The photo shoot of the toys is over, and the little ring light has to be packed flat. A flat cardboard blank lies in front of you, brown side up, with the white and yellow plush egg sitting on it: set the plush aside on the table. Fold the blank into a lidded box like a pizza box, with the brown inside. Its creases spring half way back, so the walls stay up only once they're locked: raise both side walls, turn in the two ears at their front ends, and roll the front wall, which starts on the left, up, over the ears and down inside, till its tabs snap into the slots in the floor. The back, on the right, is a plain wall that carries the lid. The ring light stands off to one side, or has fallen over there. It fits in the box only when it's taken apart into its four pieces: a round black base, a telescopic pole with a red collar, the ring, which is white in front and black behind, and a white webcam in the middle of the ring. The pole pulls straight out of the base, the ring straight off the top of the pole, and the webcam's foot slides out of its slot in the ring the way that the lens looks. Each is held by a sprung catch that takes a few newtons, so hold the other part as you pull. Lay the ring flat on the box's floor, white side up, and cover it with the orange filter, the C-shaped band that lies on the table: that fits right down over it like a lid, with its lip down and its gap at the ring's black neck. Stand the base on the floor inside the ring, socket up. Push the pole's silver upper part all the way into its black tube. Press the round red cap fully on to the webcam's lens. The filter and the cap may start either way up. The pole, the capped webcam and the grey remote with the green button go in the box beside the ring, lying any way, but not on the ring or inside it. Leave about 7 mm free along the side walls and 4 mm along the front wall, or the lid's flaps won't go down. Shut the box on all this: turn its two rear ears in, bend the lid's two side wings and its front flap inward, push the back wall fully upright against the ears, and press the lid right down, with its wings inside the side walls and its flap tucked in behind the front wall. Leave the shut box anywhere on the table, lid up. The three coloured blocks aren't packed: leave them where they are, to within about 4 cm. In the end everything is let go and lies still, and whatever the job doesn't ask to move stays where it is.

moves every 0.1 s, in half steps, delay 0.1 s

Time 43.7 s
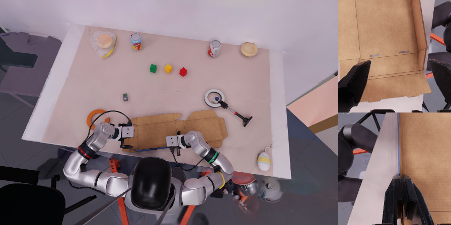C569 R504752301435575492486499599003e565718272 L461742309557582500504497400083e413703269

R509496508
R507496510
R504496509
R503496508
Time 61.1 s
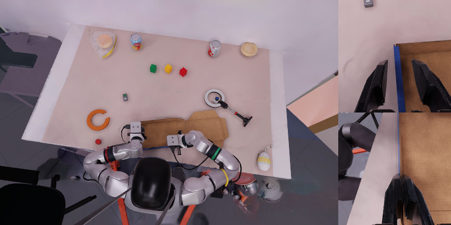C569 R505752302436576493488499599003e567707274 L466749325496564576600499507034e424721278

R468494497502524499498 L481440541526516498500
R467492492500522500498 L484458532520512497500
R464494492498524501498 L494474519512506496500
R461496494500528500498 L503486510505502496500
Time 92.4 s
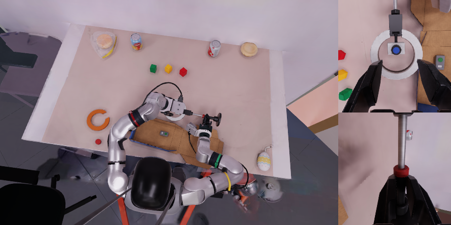C569 R552735339519526595503403526013e570705269 L510722341544589514479525406049e458688303

L506522508498502494500
L511542514495504486500
L510540513495502486500
L514530509497502490500
L519526506498502491500
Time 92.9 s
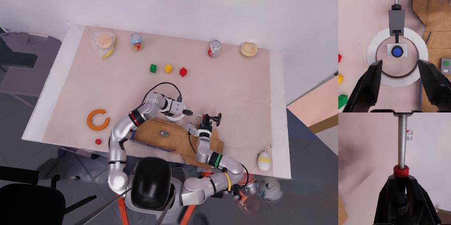C569 R552735339519526595503403526013e570705269 L511729343548587512479525405049e459692304

L518530507497502492500
L509520506
L510516503
L510514503
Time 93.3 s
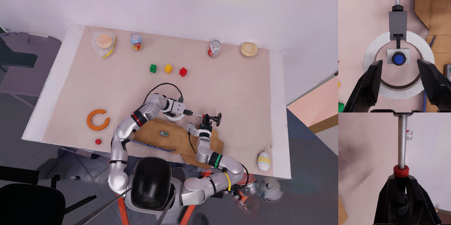C569 R552735339519526595503403526013e570705269 L514733344551585511479525405049e461695304

L511516502
L507516502
L506518501
L507518500
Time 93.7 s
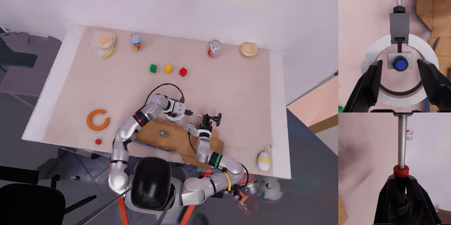C569 R552735339519526595503403526013e570705269 L516735344552585511479525405049e463696304

L507516500
L503512500
L500508500
L499506498498500501460
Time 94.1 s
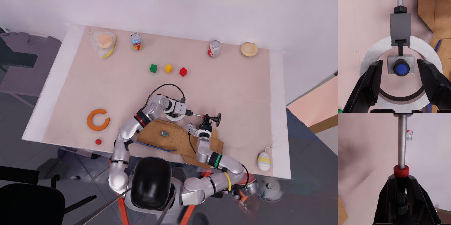C569 R552735339519526595503403526013e570705269 L517736345552585511479525405049e464697303

L499506496498500501460
L500504497498500501463
L499504498498500501463
L499504498498500501463
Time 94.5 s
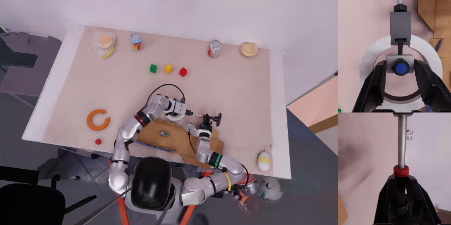C569 R552735339519526595503403526013e570705269 L517737345552585511479525405037e465697303

L500504497
L500502497
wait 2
L498484494
L494468492
L492456489
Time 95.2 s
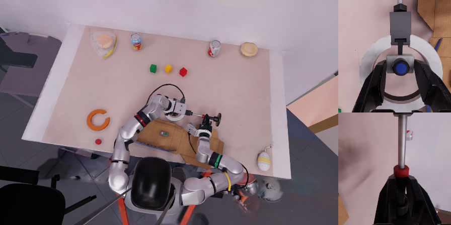C569 R552735339518526595503403526013e570705269 L516737345551585511479524405037e465697303

R506504498 L495446484
R512510496495504496490 L497442482
R511512494493504498490 L495438486
R511514494493504498490 L498452494501500494490
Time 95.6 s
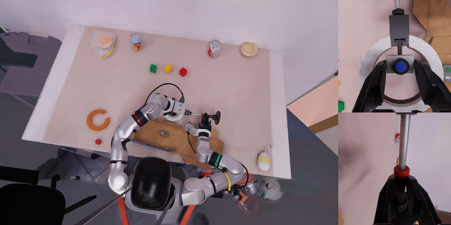C569 R550733340516522596504403522013e570705270 L514730342549587510479523405037e461693304

R512518493492504499490 L502464499502500493490
R512518493493506498490 L502472503502498493490
R512518493493506498490 L502474506505498494490
R512516493493506498490 L502474506505500494490
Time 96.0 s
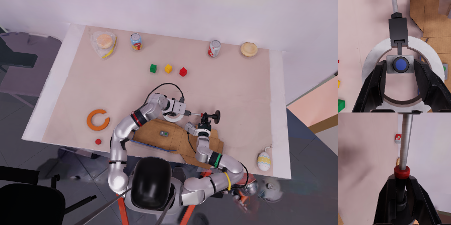C569 R550733340516522596504403522014e570705270 L514728341549587509479522405037e461692304

R512516493493504498490 L502474506505500494490
R512518493492504499490 L502478506504500495490
R511518492492504499490 L501484504
R511518492492504499490 L501488504
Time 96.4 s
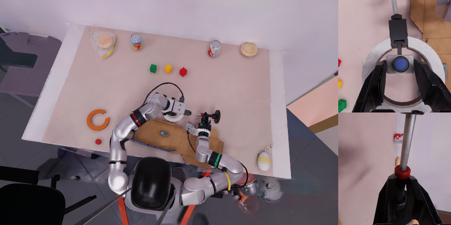C569 R550732340516521596503402521014e570705270 L514726341550586509479523405037e460691304

R511520492492504499490 L501492504
R511520492492504499490 L501496504
R511522492490504500490
R510522490490502500490
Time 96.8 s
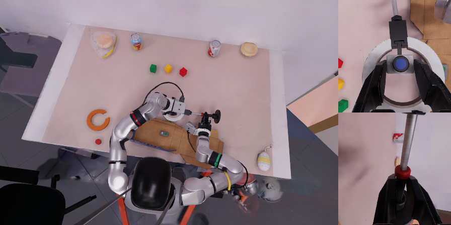C569 R550732340516521596503402520014e570705270 L514725341551585510478524405037e460691304

R510522490490502500490
R508522491492502499490
R508522491492504499490 L497504502
R507522492492502499490 L497504502
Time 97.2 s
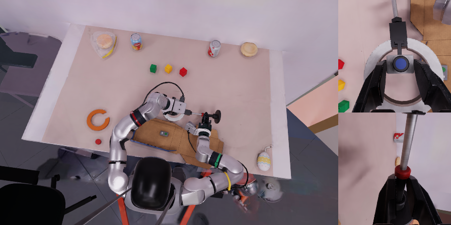C569 R551732340517521596503402521014e570705270 L515725341552585510478524406037e460691304

R507518492492502499490 L497504502
R491496502 L497516492495500504490
R480486507508494504490 L502518489495502504490
R488486507507496502490 L501516492
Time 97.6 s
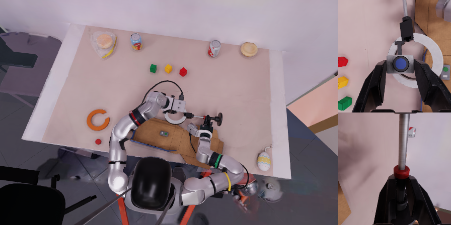C569 R554737338521528594502404528013e570705269 L514723342553584512481526405037e460690303

R492490506 L501510494
R495494504 L500506497
R498496501 L500504497
hold
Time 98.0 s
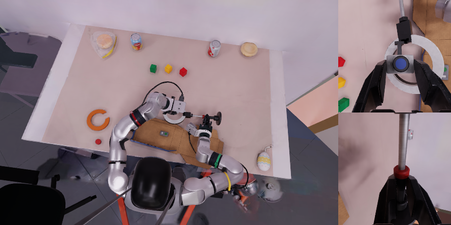C569 R552736339519526595503403526013e570705270 L514725342552585511480525405037e460690304

hold
hold
hold
L483490477497504500490
L466482453496508501490
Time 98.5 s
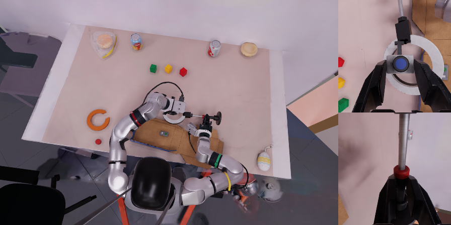C569 R552735339519526595503403526013e570705270 L514725341551585511480525405037e458690303

L458476434494512499490
L463486423490518497490
L463500420488522497490
L463506420486526498490
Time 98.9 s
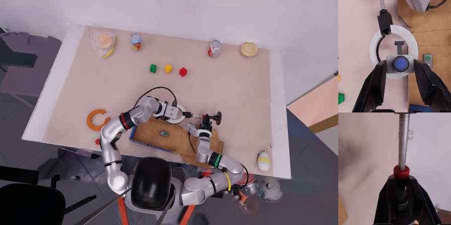C569 R552735339519526595503403526013e570705270 L505723332551586506474522406037e447689302

L469516421486532498490
L470524425483534497490
L480520443488530497490
L485532456485530496490
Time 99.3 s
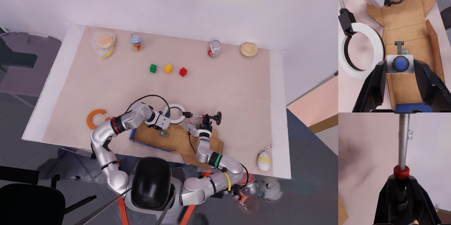C569 R552735339519526595503403526013e570705270 L498727320550586490459513410037e439692299

L489548461483536497490
L489558466482538499490
L491552477487532500490
L491544482489526498490
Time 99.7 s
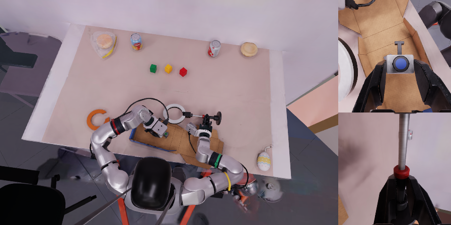C569 R552735339519526595503403526013e570705270 L496736313546584471441505419037e437697299

L494526489494516499490
L496520491494514499490
L496518491494514499490
L496520491493512498490
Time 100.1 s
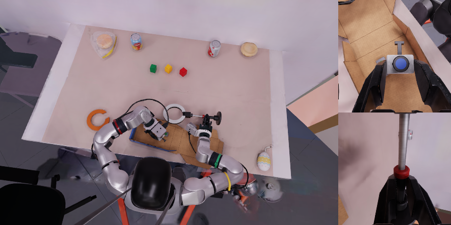C569 R552735339519526595503403526013e570705270 L495741311543582463432501426037e439701299

L497518492494510499490e507498502
L497514492494510499490e508494504
L500512490493508498490
L502512489492508496490
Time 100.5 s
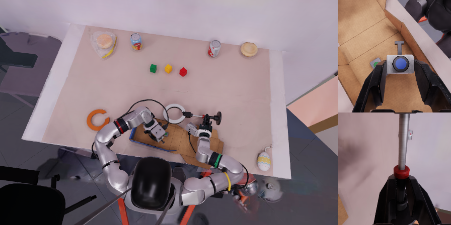C569 R552735339519526595503403526013e570705269 L493744311539582459428499431037e440701300

L503510490492508496490
L501506494493504498490
hold
hold
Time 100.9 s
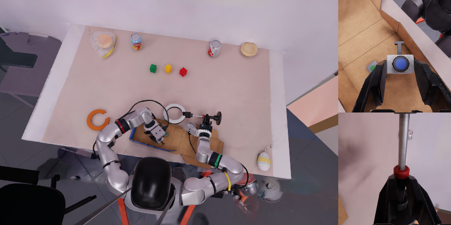C569 R552735339519526595503403526013e570705269 L493747309538581455425498434037e441703300

L502498496
L502498496
L503496498
L502496499
hold
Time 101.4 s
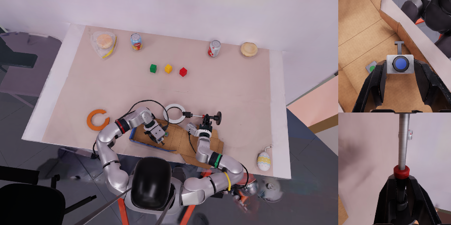C569 R552735339519526595503403526013e570705269 L493747309538580454425497434037e441703300

hold
hold
L500516500
L500530500
L500536500
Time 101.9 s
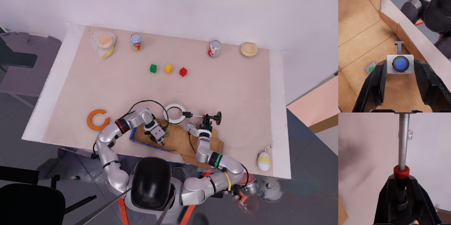C569 R552735339519526595503403526013e570705269 L494748309539579453425497434037e441704300

L496534501
L496526501
L496524501
L497522500e504496502
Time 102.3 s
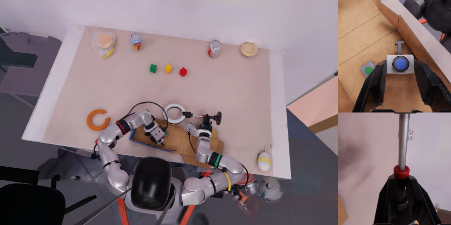C569 R552735339519526595503403526013e570705269 L493752309540579453426497433037e441706299

L497522500e504494502
L499520498
L499520498
L499514498
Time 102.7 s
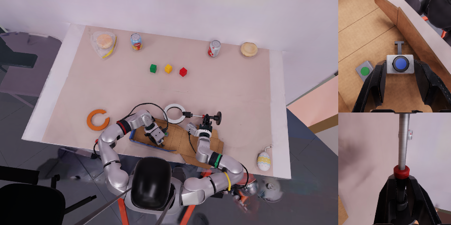C569 R552735339519526595503403526013e570705269 L493756309539580454425498434037e442706300

L499508498
L499506498
L499504498
L499504498
L499504498
L497504500
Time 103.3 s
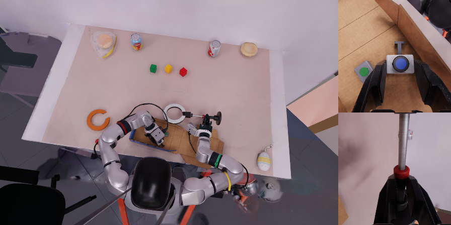C569 R552735339519526595503403526013e570705269 L493757309539579453426498433037e443707300

hold
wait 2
L500502500501498502514
L500502500501498502510
L500500500500498500508
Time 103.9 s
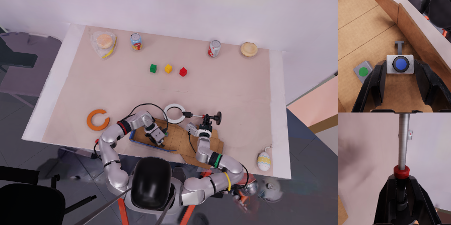C569 R552735339519526595503403526013e570705269 L493757309539580454426497433042e443707300

hold
hold
hold
hold
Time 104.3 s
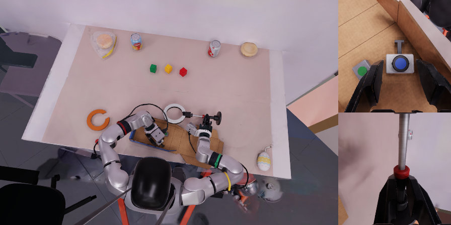C569 R552735339519526595503403526013e570705269 L493757309539580454426497433047e442706300

hold
L502468499
L502438499
L502444499
R489494506501486494490 L493450498507502502500
R478486511504472489490 L480450503514502505500
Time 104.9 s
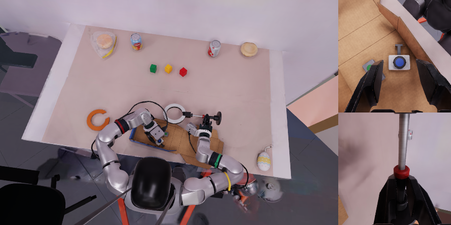C569 R552735339518525595502403525013e571704269 L493749309539580455426498433047e440702299

R468486514505460486490 L463450507526504508500
R465492513504458485490 L453458510533506511500
R464492512504458485490 L451466514538506514500
R465492513504458485490 L456470515541506515500
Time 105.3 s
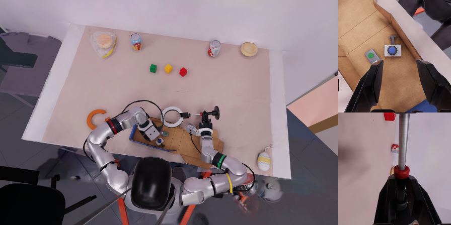C569 R548731342500520598490402519013e572699267 L485740311534588467425505434047e434694297

R467492512504458485490 L475472513541506515500e479454478
R467492512504458485490 L485474513542506514500e487458482
R471490511504458485490 L504480509541504515500
R471492511504458485490 L513488508537502517500
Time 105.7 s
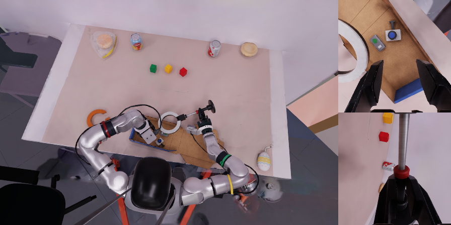C569 R541727344475516596477403510013e573696266 L482734313527596490422515439047e431686293

R485498506502474489490 L532486509536502515500
R497504502499490496490 L534490509534500512500
R501506502 L532492509528500511500
R504504502 L516498511518498507500
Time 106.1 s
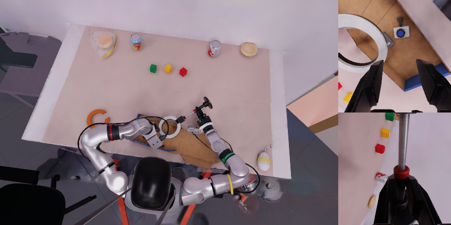C569 R538726345462516591470405504013e572695266 L487731313520598508418521446047e434682295

R505504504 L514498512516498505495
R504502502 L514496512515498504495
R504502502 L516494511516498505500
L513496510514498505500
